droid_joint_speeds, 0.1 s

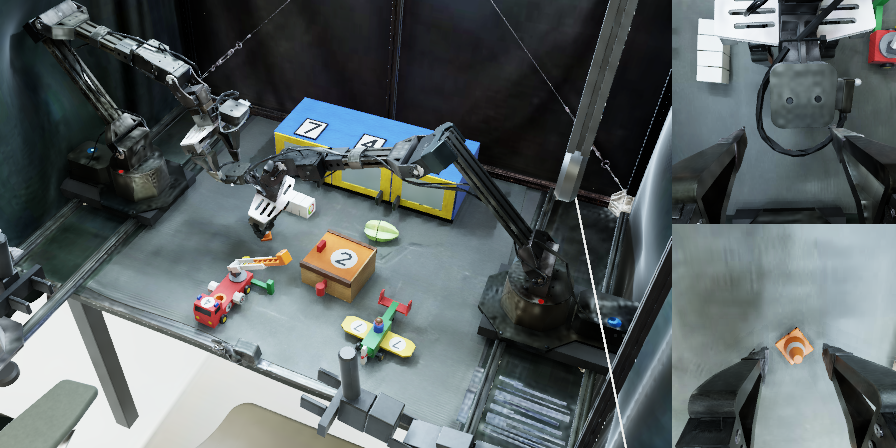R joints 0 43 -25 -1 52 1, -7 132 31, 1 32 -95, 100 2 1, 42. L joints -1 -35 48 1 52 -3, 2 218 169, 0 -42 -91, -100 -1 0, 67. Camera -963 -468 1076, 67 30 -68, 41 -91 0

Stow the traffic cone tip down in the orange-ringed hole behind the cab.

[0.00, 0.00, 0.01, 0.00, 0.00, 0.00, 0.40, 0.00, 0.00, 0.00, 0.00, 0.00, 0.00, 0.00]
